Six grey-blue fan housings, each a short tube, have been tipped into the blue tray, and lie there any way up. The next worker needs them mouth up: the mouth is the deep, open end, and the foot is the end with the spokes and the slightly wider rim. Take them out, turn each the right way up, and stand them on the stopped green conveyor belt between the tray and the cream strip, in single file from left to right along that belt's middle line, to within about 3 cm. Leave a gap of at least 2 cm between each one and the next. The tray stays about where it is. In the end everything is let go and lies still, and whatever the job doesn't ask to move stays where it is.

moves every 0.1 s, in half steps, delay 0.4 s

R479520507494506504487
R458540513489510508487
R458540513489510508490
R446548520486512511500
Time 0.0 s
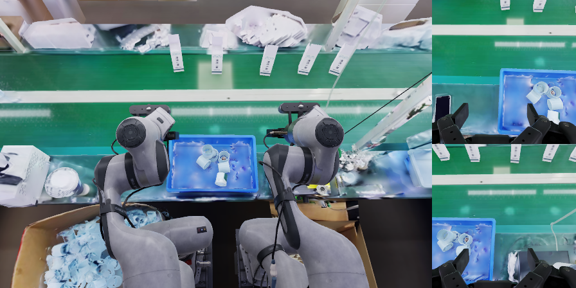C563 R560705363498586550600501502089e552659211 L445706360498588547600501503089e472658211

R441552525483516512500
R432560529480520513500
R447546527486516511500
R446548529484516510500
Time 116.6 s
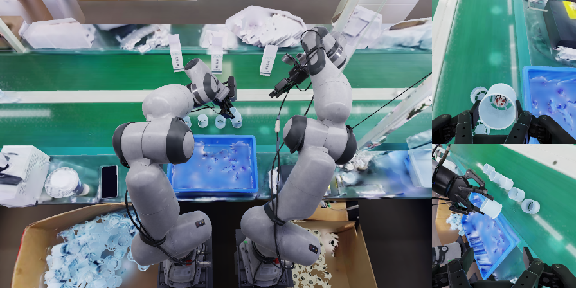C563 R564736429437573472555567551078e575670337 L521760423550586494500494400056e456649323

R573506511497518465500 L570564548497476521490
R576506513497518465500 L576570549496474522490
R566508510497514470500 L563564544496478518490
R545508504497508479500 L572572544497476521490
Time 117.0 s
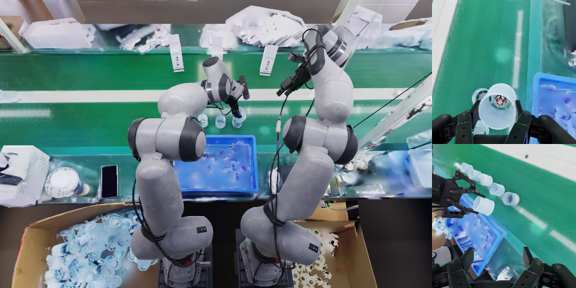C563 R575736432447582478569557544078e574668336 L529765426538592495512490401056e464653328

R524508501496504485500 L573580542495474524490
R515510501496502489500 L557574534494478522490
R512512499496500489500 L557580533494478522490
R510512498495500491500 L552582530495480520490
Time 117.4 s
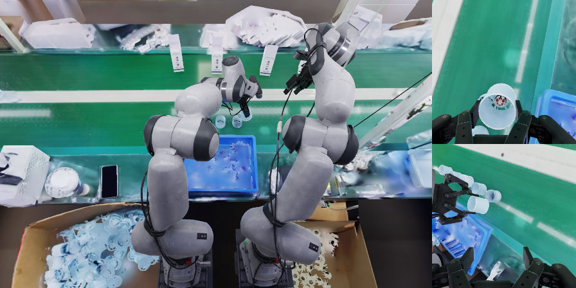C563 R584735433456588482579548538078e574666335 L538769430527596498525491404056e473658332

R510512498495498491500 L545582531495480520490
R507510499497498492500 L537576525495484515490
R504508500 L528576520494488513490
R504506502 L517574515495490511490
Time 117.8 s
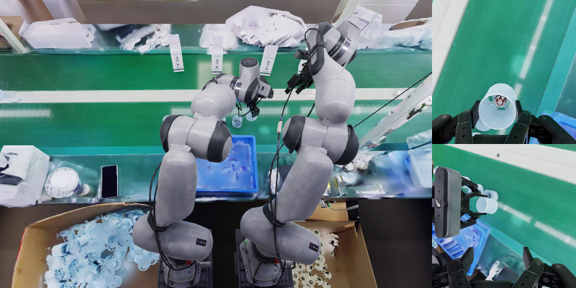C563 R585735434457589483581546537078e574666335 L546775434516599501537495407056e482665335

R504504502 L510572512496490509490
R502504501 L507570508496492507490
R501502503 L506568505496494507490
L507566504495494506490
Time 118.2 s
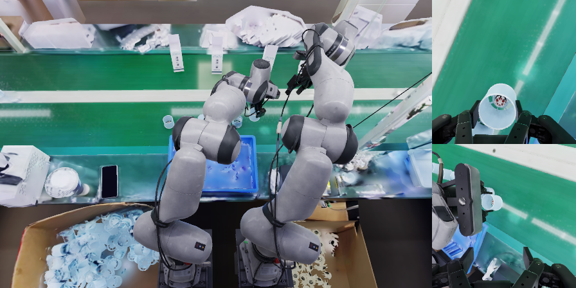C563 R586736433461590481582543537078e573666336 L551780436507600501545498411056e489672337

L508566502495494506490
L509564500495496506490
L507560499496498505490
L507554499
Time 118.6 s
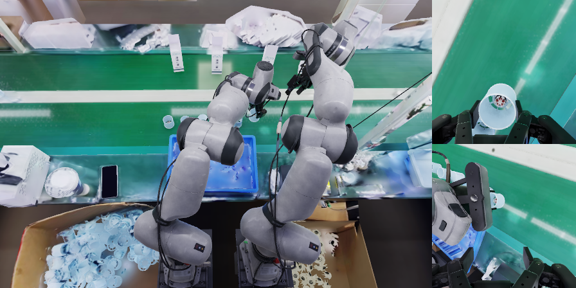C563 R586736433461590481583543537078e573666336 L551783438503600502549500413056e492676338

L505550498
L504546497
L502546496
L502546496
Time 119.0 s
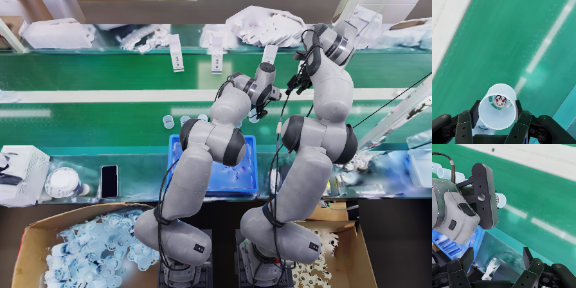C563 R586736433461590481583543537078e573666336 L552786438501600502551501414056e494678339

L504544497
L505534498
L505518498
L507504499
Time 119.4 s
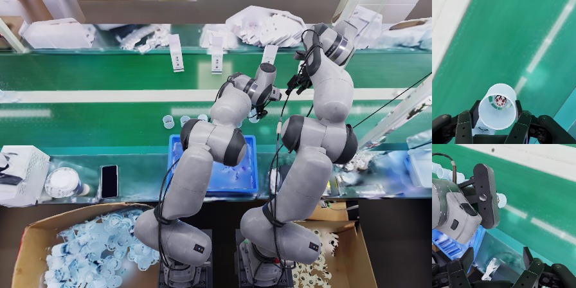C563 R586736434461590481583543537078e573666336 L552787438500600501551501414056e494679339

L505492498
L501490498
L497492496
L495496496
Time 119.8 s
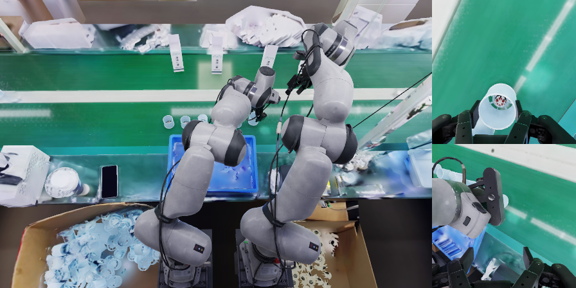C563 R586736434461590481583543537078e573666336 L552793438500600500551500414056e495683341

L494498495
L494498495
L495498496
L496498494
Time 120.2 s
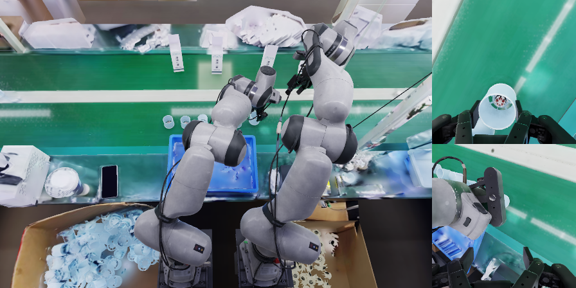C563 R586736434461590481583543537078e573666336 L553792439500600500551500414056e495684341

L498498495
L499498493
L498498495
L497498496
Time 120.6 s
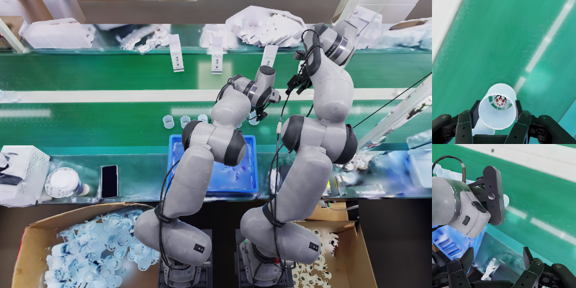C563 R586736434461590481583543537078e573666336 L552792439501600500551499414056e495684341

L497498496
L498498499
hold
hold
hold
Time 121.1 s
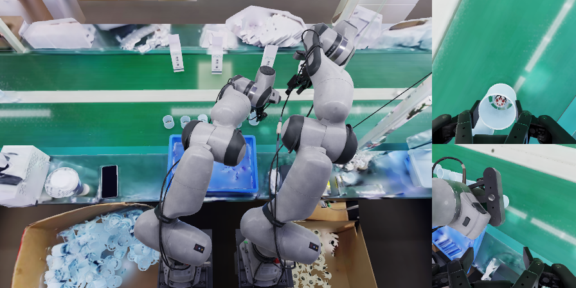C563 R586736434461590481583543537078e573666336 L552792438500600499551499414056e495683341

hold
hold
L501510503
L501518503
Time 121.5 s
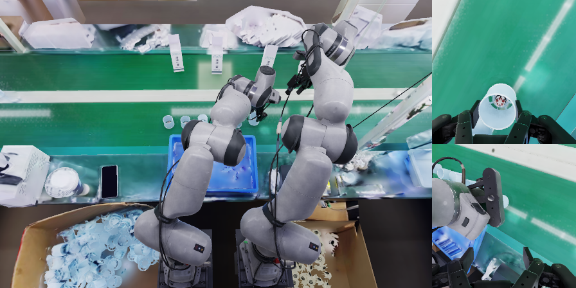C563 R586736434461590481582543537078e573666336 L552792437500600499551499414056e494683341

L503528504503500499490
L504536506
L505538509
L505538513504498495490
L505532516504498495490
L505528516
L508522515
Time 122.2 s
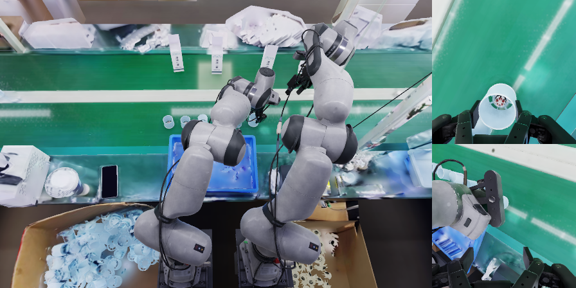C563 R586736434461590481582543537078e573666336 L552794436500600498551499414056e494683341

L509518513
L511516514
L511516514
L509516513504500497529
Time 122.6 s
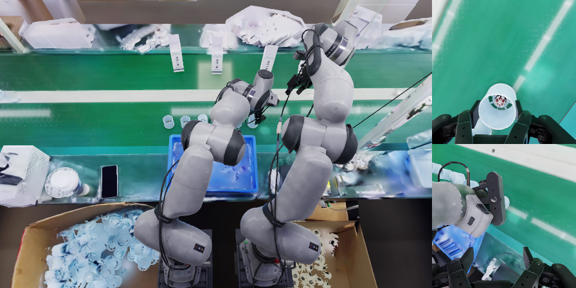C563 R586736434461590481582543537078e573666336 L551797436500600499551499414056e494683341

L509516513504500497529
L510514512503500499529
L506510510503500499522
L506506510503500499513
